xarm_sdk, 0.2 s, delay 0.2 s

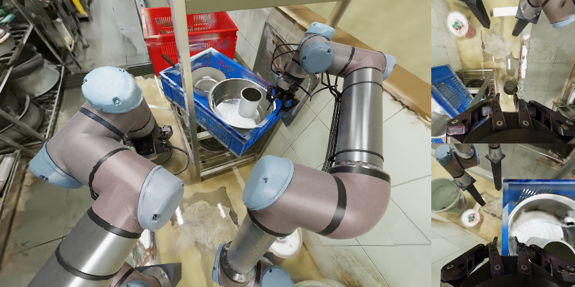R 614 -331 907, -13 17 -98, 75 66 1, 42. L 440 152 960, 29 7 -95, -24 97 0, 36. Camera 133 -8 1432, 53 -8 -85, -8 -100 4
right.set_servo_cartesian([614.4, -330.9, 907.5, 179.3, -12.5, 131.5])
right.set_gripper_position(410)
left.set_servo_cartesian([440.5, 151.6, 960.3, 179.8, 17.4, -166.1])
left.set_gripper_position(353)

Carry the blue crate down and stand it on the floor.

right.set_servo_cartesian([611.0, -327.6, 877.0, 179.5, -12.2, 130.9])
right.set_gripper_position(317)
left.set_gripper_position(356)
